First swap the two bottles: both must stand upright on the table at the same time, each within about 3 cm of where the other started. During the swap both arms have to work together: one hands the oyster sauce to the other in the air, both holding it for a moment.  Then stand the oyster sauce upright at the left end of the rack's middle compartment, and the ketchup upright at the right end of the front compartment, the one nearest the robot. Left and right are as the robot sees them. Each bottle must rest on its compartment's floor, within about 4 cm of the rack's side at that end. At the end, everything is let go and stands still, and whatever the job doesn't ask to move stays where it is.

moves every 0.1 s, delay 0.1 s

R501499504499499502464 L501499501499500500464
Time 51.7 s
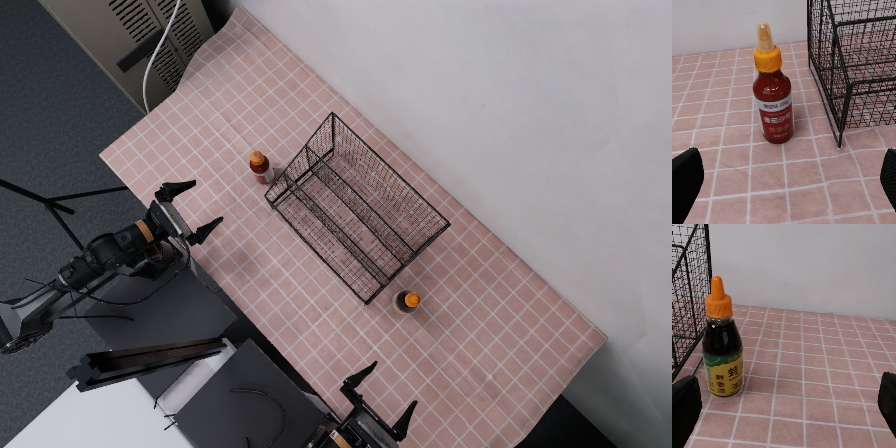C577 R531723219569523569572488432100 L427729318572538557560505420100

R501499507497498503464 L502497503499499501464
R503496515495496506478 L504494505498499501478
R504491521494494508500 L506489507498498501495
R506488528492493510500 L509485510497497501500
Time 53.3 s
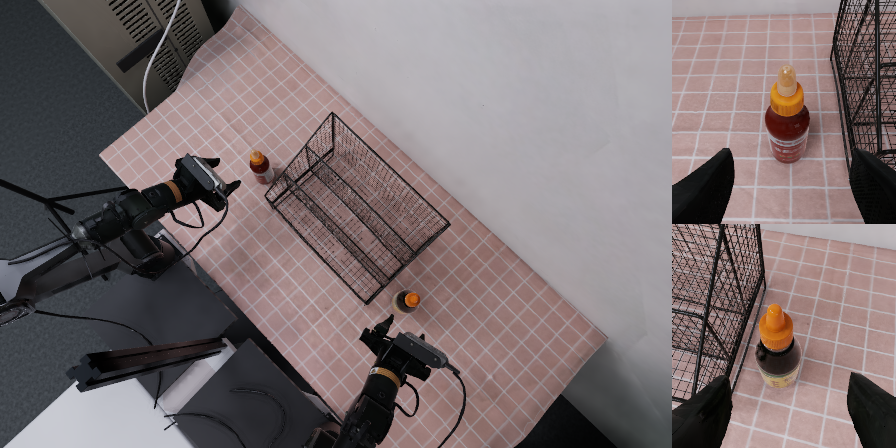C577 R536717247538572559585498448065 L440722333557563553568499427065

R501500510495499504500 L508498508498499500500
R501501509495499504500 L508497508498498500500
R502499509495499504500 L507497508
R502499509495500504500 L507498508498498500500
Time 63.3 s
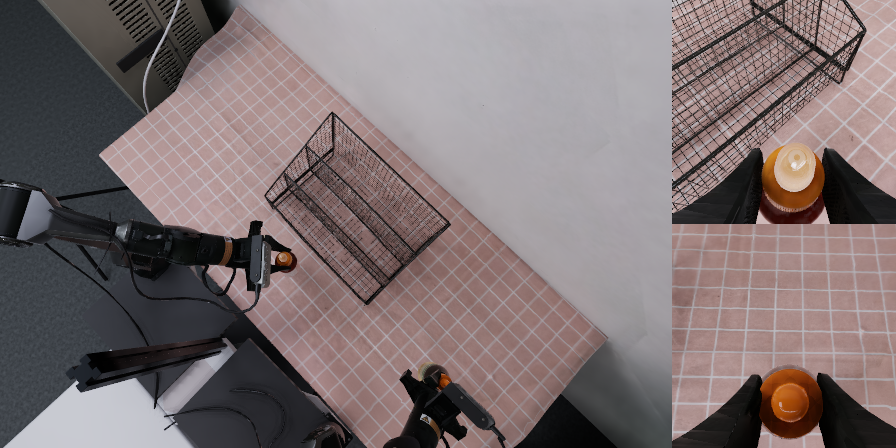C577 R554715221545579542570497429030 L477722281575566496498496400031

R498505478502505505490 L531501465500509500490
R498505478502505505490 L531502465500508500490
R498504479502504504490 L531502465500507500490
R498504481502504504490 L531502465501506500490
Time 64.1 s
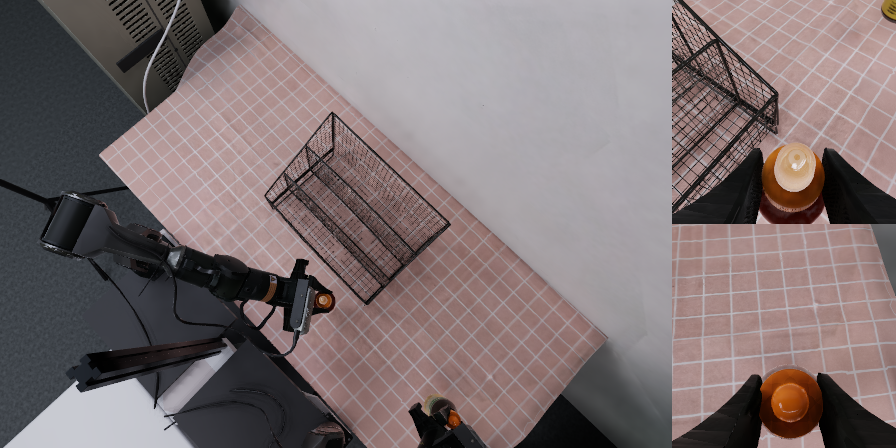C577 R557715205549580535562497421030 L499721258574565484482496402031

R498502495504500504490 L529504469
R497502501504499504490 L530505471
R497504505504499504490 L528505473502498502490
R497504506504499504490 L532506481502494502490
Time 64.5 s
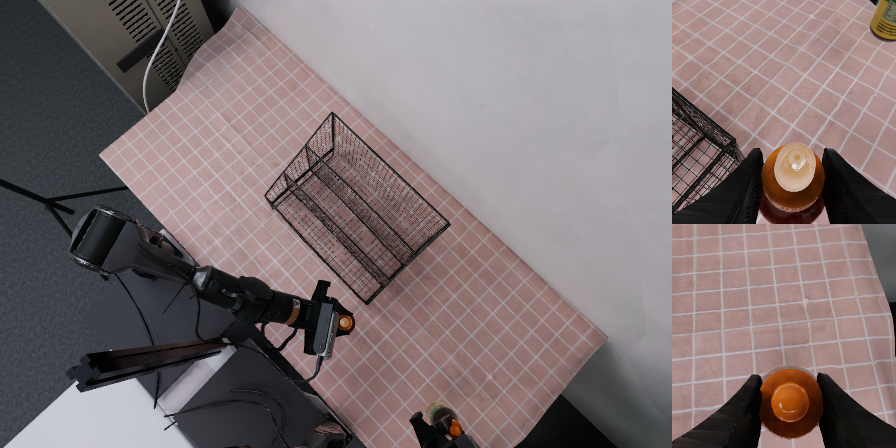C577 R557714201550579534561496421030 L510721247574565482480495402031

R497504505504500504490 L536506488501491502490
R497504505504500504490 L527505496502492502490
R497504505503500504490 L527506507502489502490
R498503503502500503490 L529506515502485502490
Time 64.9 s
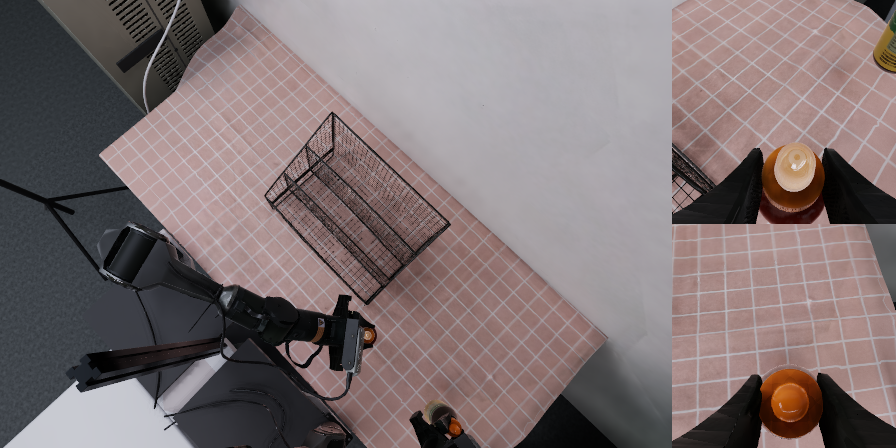C577 R557715202549580536561498421030 L521722243575565487488495401031

R499502502 L525505516502487501490
L526506522502484501490
L528506528503481501490
L522504525503484501490
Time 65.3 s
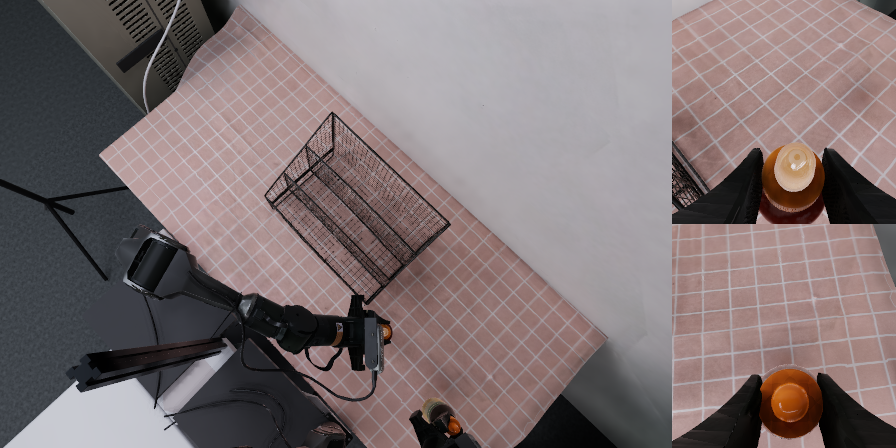C577 R557715203547580537561500421030 L530723245575566497501494400031

L519504526503482502490
L520504525502479502490
L521507525502478501490
L518511523503479501490
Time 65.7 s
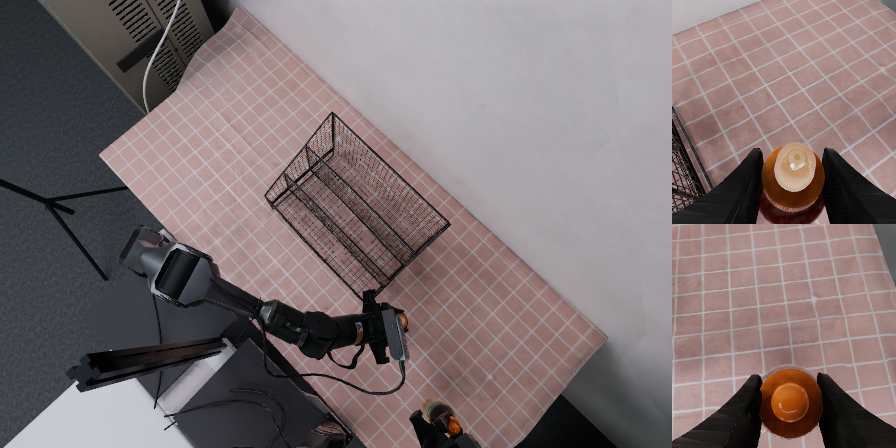C577 R557715203547580537561500421030 L538724251574566512520494402031

L510510518503486501490
L506511515503492502490
L505511512503497501490
L505511511503499501490
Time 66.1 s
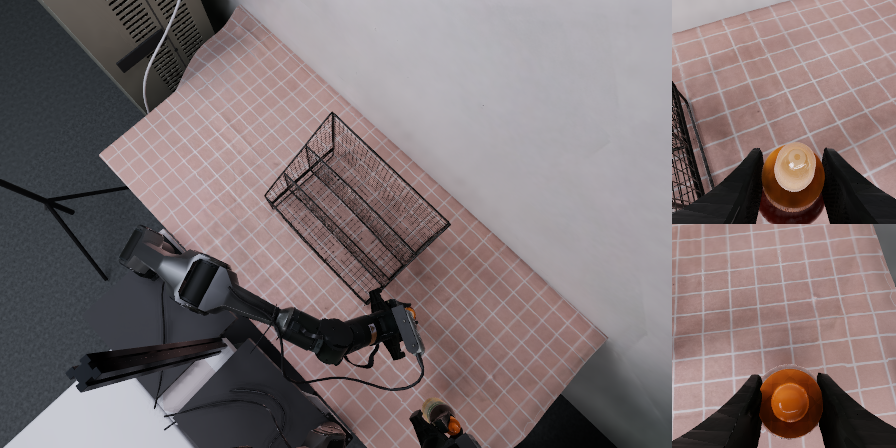C577 R557715203547580537561500421030 L542728254571567521532495406031

L505510510503500500490
L504506508
L502506506502502500490
L501508506503504500490
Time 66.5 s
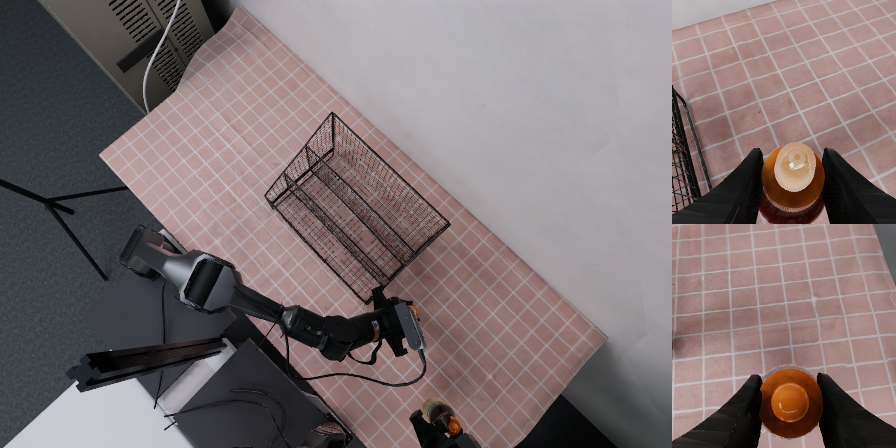C577 R557715203547580537561500421030 L544731256571567521532495405031

L500509506503506500490
L500508506503506500490
L501501506503505499490
L500499506503502500490
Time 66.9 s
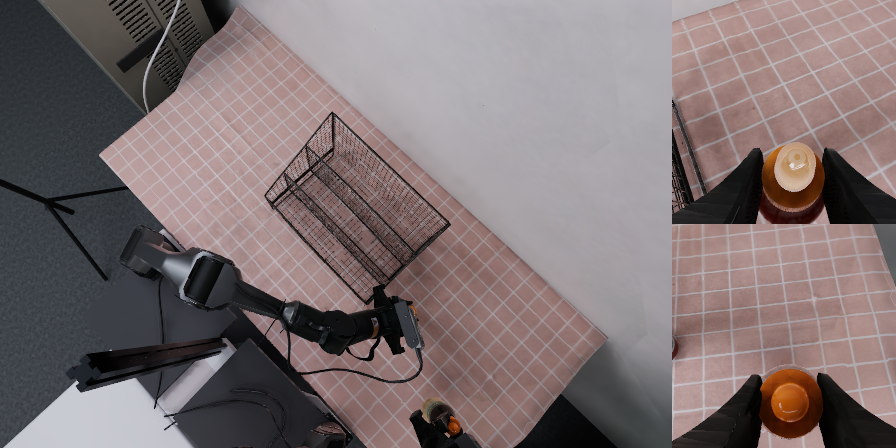C577 R557715203547580537561500421030 L544735256572567516526495404031

L499499506
L498499506
L499499506
L498499506
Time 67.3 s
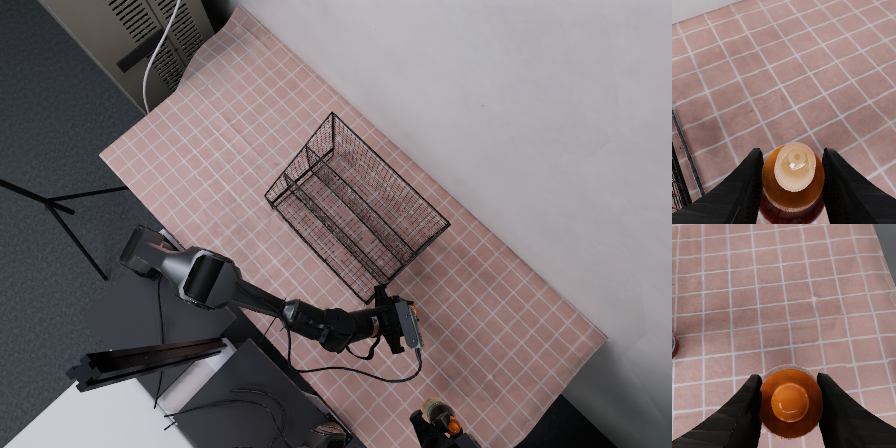C577 R557715203547580537561500421030 L545735256573567515525495403031

L498499506
L499499505
L499499504
L499499503
hold
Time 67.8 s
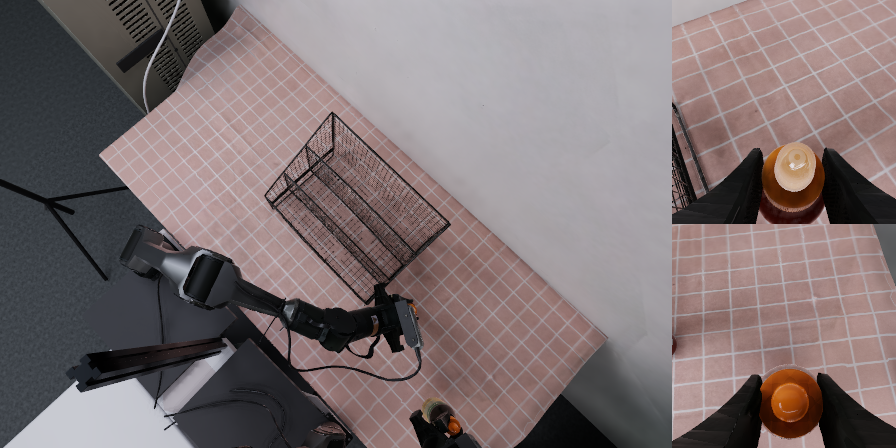C577 R557715203547580537561500421030 L544735257573567517525497403031

hold
hold
hold
hold
L500499500499501499540
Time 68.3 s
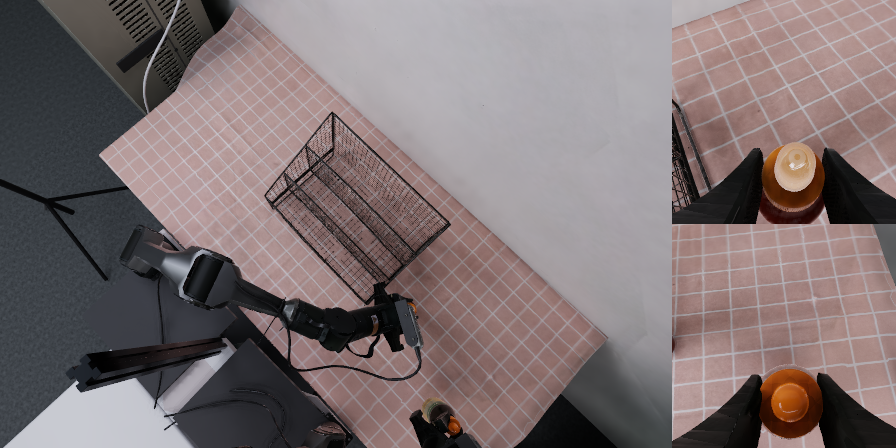C577 R557715203547580537561500421030 L544735257572567517525497403031

L500499500500501499540
L501501499500501500539
L500509498500500501520
L499512498499500502507
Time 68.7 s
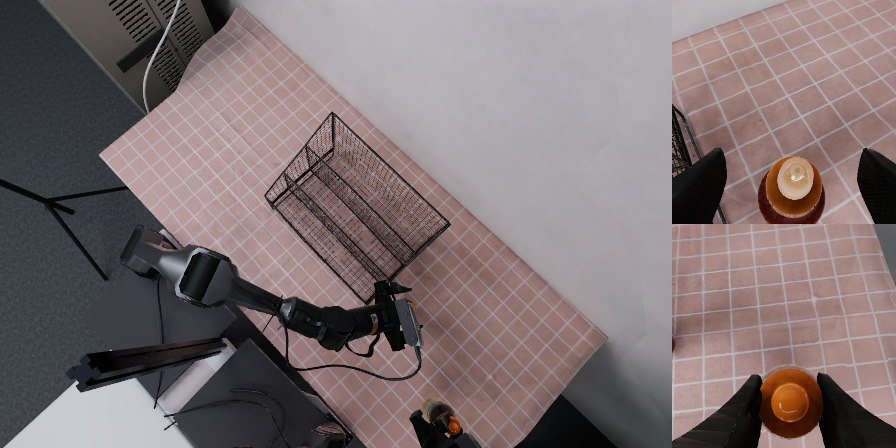C577 R557715203547580537561500421030 L545731258574565517525497403076

L499511498
L499509498
L499507499
L495500498
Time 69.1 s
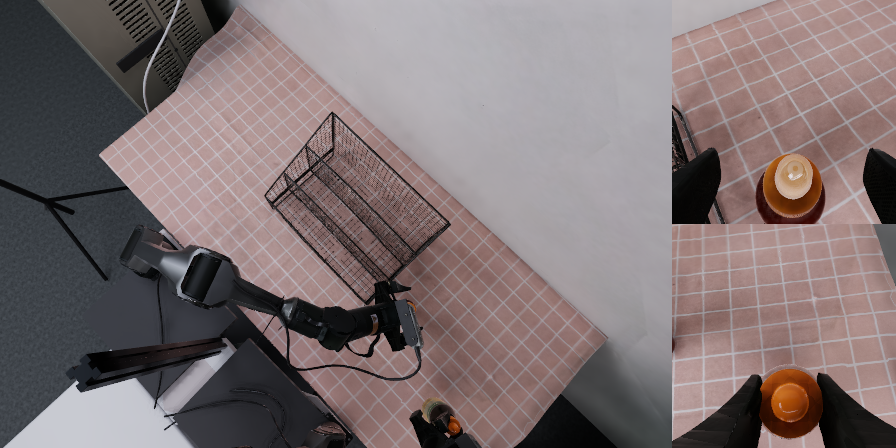C577 R557715203547580537561500421030 L545733257574566517524497403080

L490492497
L483481496500501500500
L476472495
R494499505 L471469494500505499500
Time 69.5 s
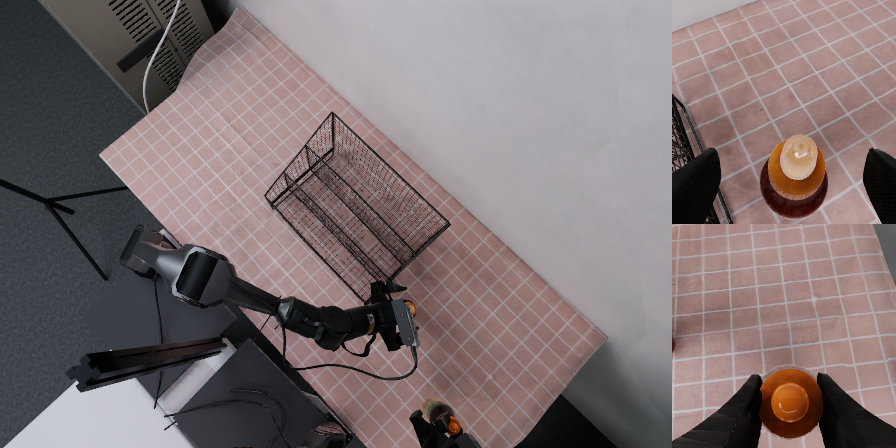C577 R557715203547580537561500421030 L542732257573567516524498403080

R488498511 L467470495500508498500
R479496520500497500490 L468478498500512497500
R472495526500496499490 L471484498500514496500
R476495521500496499490 L480488498501512496500
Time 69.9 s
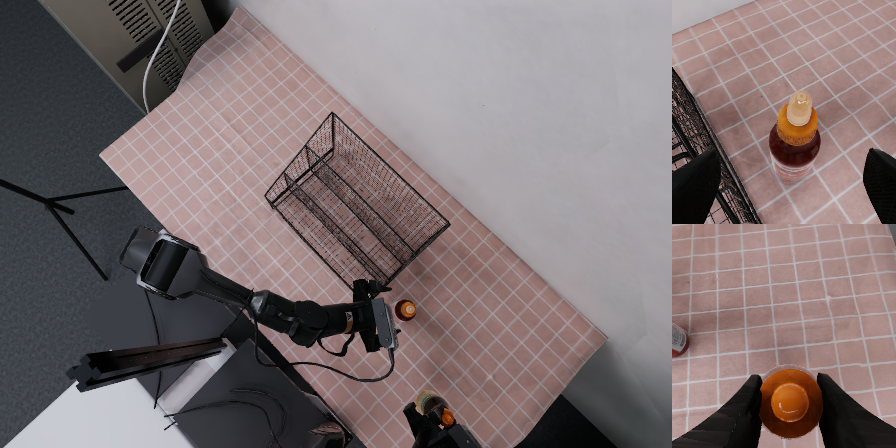C577 R552715208545580539563502423030 L531725256574566509516496401080

R475495521500495499490 L483490501502512495500
R474494523499492498490 L483492503502513495500
R470494527499489498490 L481492504501514495500
R470494528500488498490 L478493504501515495500
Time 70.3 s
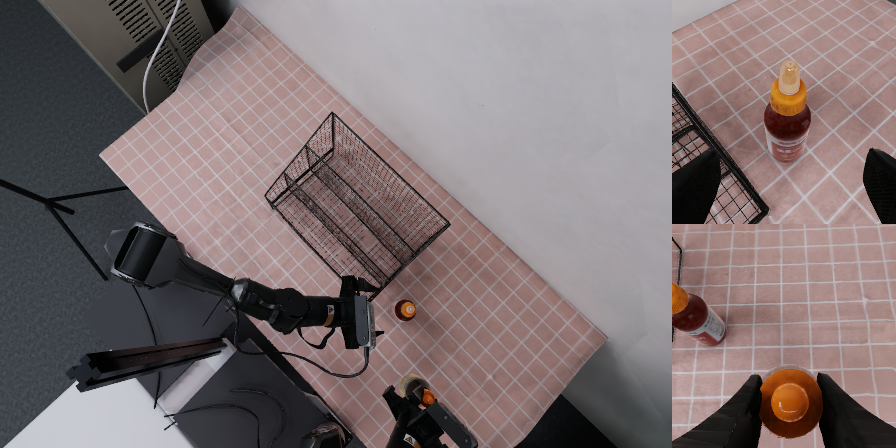C577 R543713216541581542570502429030 L524725256577564499502496400080

R471493527500487498490 L476493503501515495500
R475492524500488497490 L478494503501514495500
R476491525501486497490 L476495503501515494500
R476488527502484496490 L472497505500516494500
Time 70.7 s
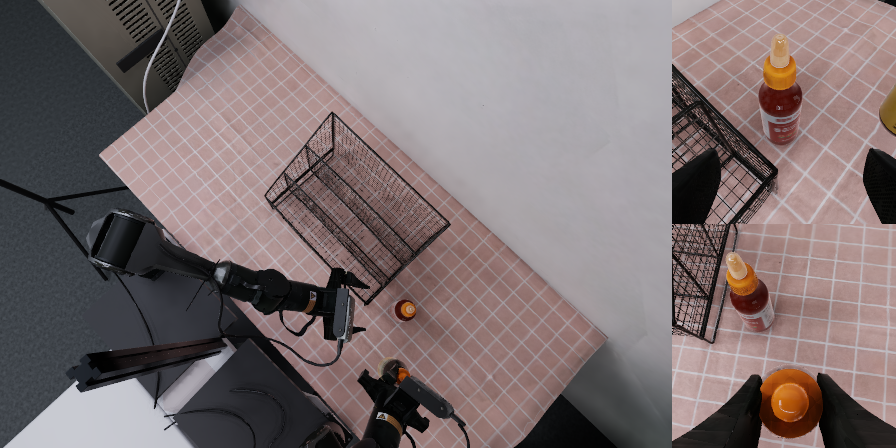C577 R532713226532582547581503441030 L516724257578562487486496401080

R483488522502487495490 L477497504499513495500
R482488524502486496490 L475498504499514494500
R479489526502484496490 L470499505499516494500
R485490521502488496490 L476499504499513495500
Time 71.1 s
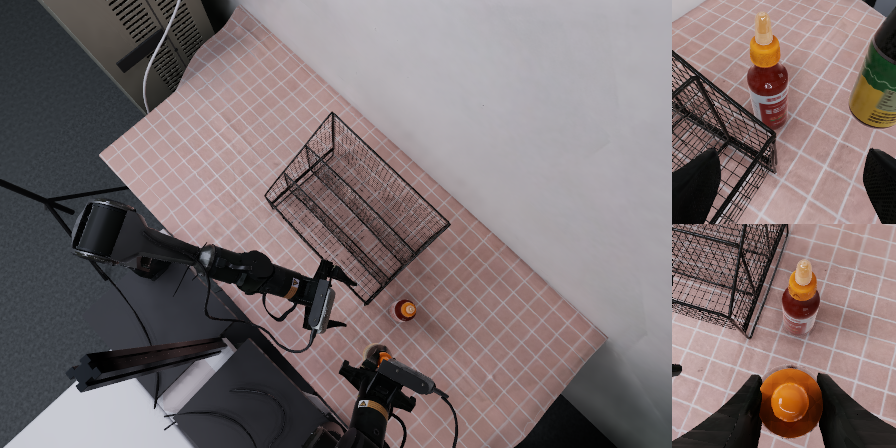C577 R523711233523581553590502457030 L508726259578558474471496404080

R484491523502487497490 L473501505499514495500
R482492525502485497490 L469503507499516494500
R486492521502487496490 L474502505500513494500
R484492523503485496490 L473504505500513494500
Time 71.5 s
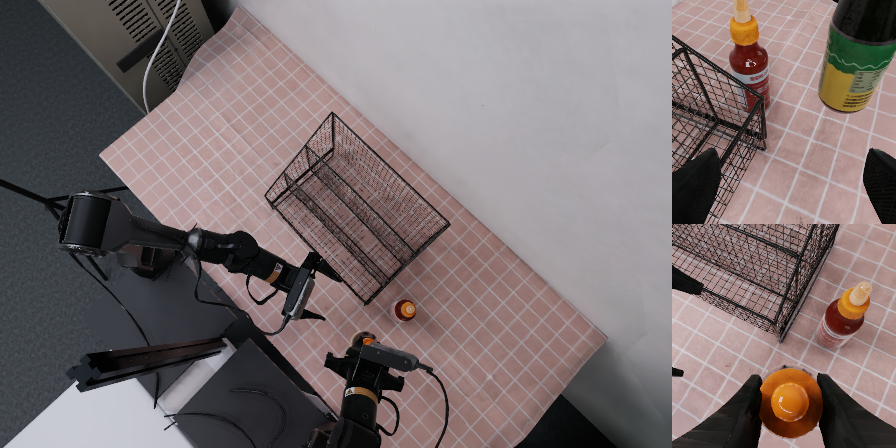C577 R515710240514581557596502473030 L498728261575554462458495410080

R481492526503482497490 L471505506499513494500
R477492530503478497490 L478502505499510495500
R474491531503477498490 L488499501500506496500
R472491531504477498490 L496496499501503497500
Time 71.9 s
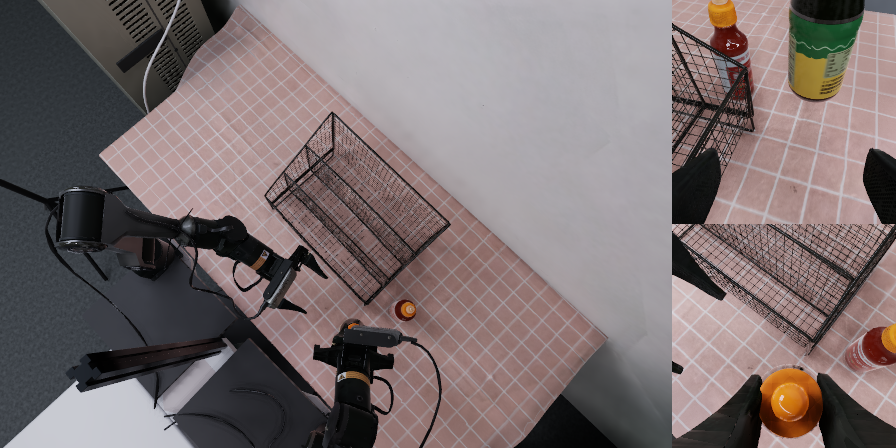C577 R508710247503581558600501493030 L490730263572550452447495415080

R471492531504477498490 L499496499
R469492530504479498490 L499496499
R470492528504482498490 L499496500
R473493525503485499490 L499497500
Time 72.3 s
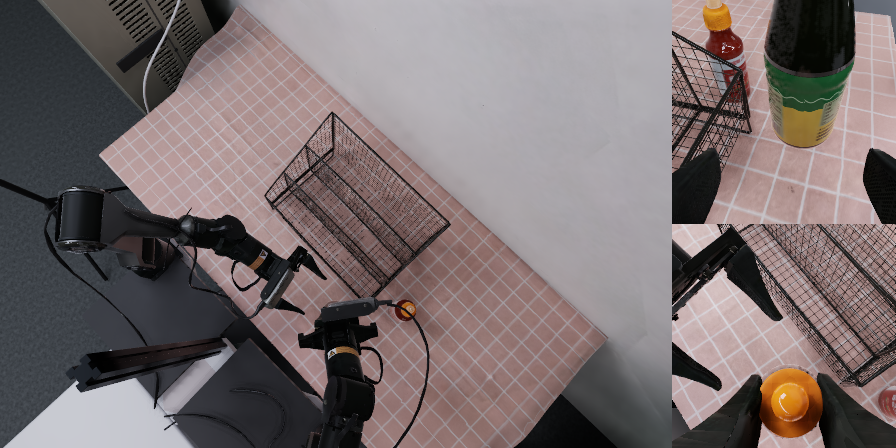C577 R498710255488582557598502518030 L490730263572549451446496416080

R482494518503490499490
R486494515503492499490
R487494513503494499490
R488494513503495499490
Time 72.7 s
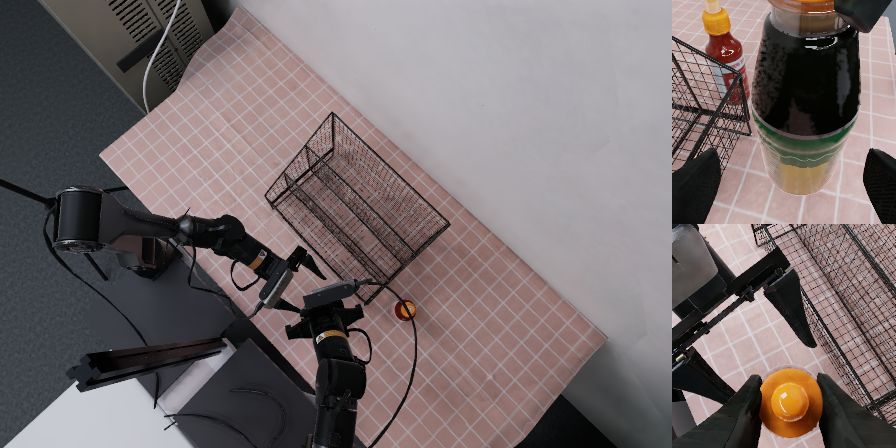C577 R491710260481582554595502530030 L490729263572549451446497416080

R490493512504496499490
R492493510504497499490
R494494509503497499490
R494494509503497499490
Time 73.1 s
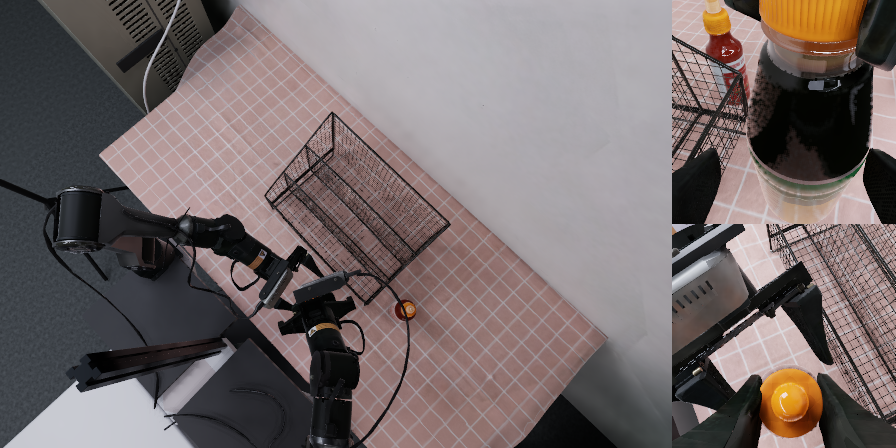C577 R487710263479582554594502535030 L490729263572549451446497416080

R494494509503498499490
R494494509503498499490
R497494507503499499490
R501494506503500499490
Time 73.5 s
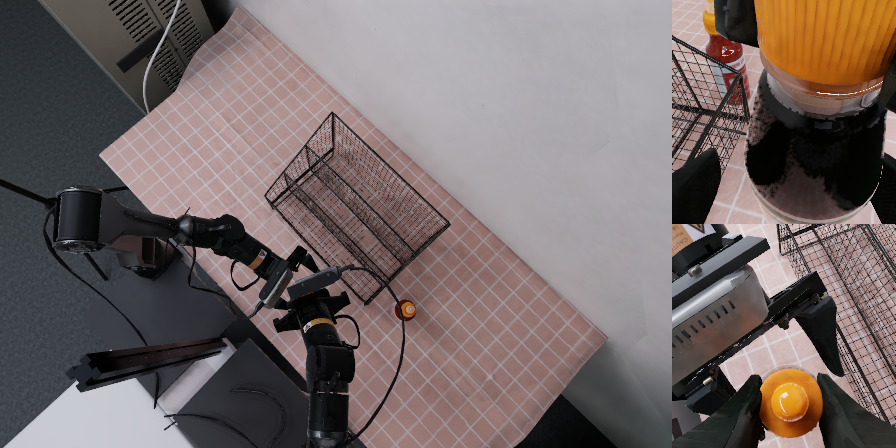C577 R484710264477582553592502538030 L490729263572549451446497416080

R502494505503500499490
R503494505503500499490
R503494504503500499490
R502494504503500499490
R501494503503500499490
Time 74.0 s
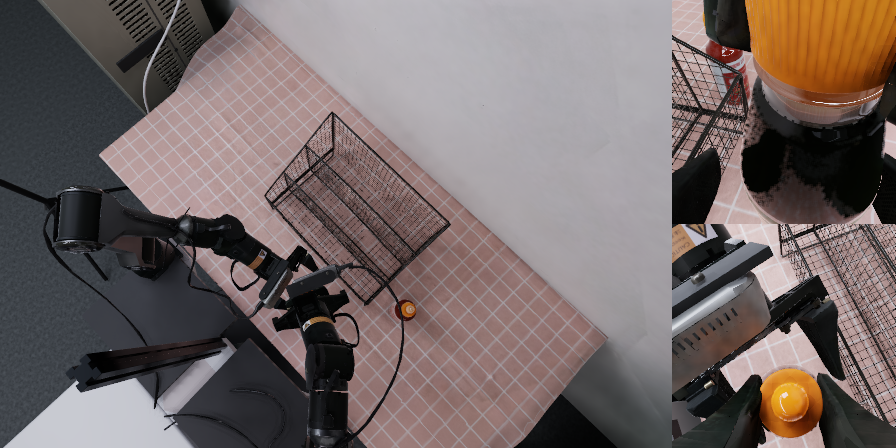C577 R484710265477581553592502538030 L490729263572549451446497416080

R501496502
R501497501
R501498500
hold
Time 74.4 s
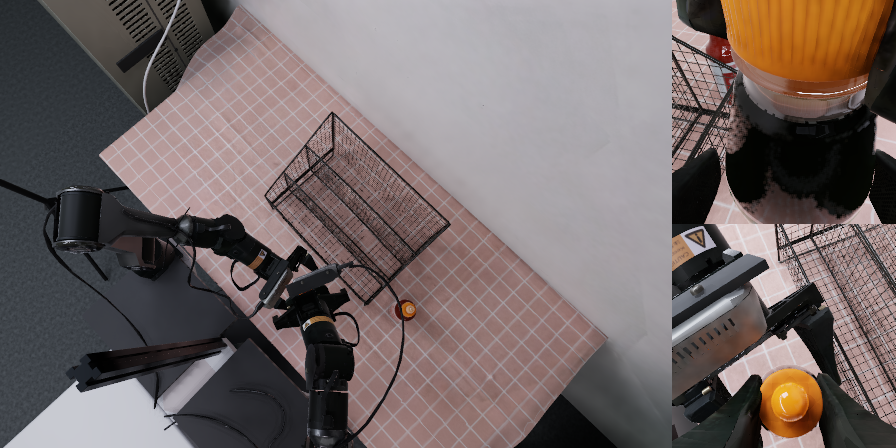C577 R484709266477581555592501538030 L490729263572549451446497416080

hold
L500500500500500500461
L500500500500500500461
L500500500500500500475
L501500500500500500487
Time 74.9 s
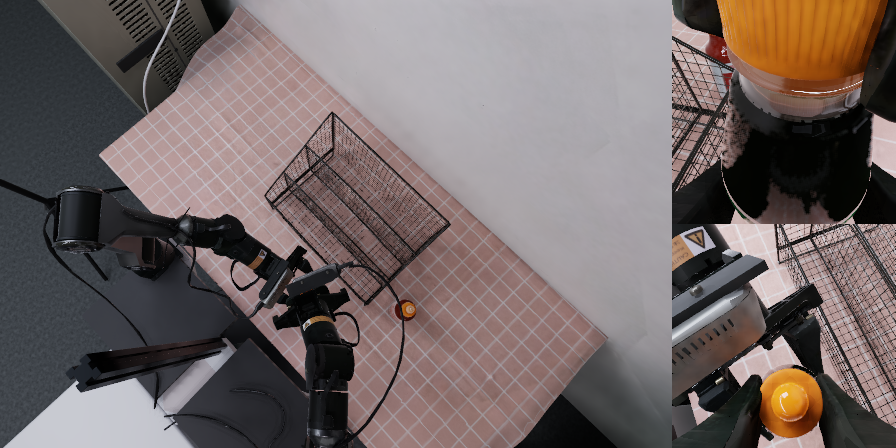C577 R484709266477580555592500538030 L490729263572549451445497416055

L501500500500500500487
L500500500500500500488
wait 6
R500500500500500500528
R500500500500500500528
R500502500499500500519
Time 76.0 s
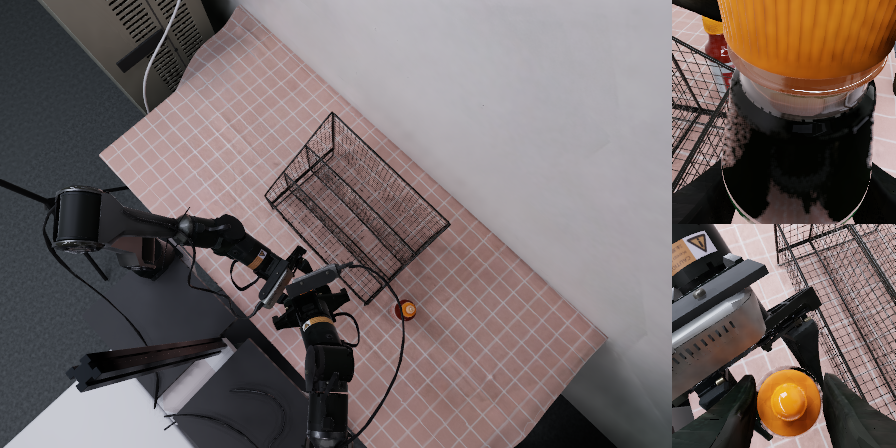C577 R484707266477579556592499538045 L489729263572549451445497416055

R500508498497500500500 L502497499
R500509498497500500500 L503496499
R500509498497500500500 L503496499
R500508498497500500500 L503496499
R500508498497500500500 L503496499
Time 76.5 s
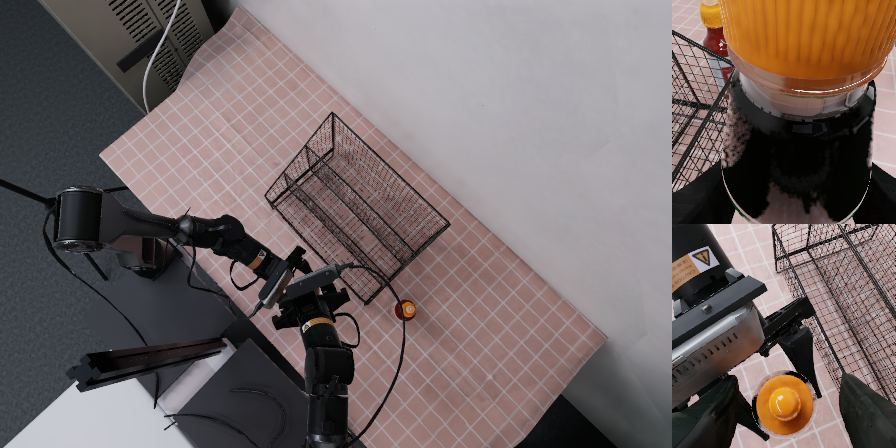C577 R484706266477579558592499538056 L489730263572550451445497416055

R500506499 L502496500
R501500495 L501497500
R502494492
R505486487499501501500
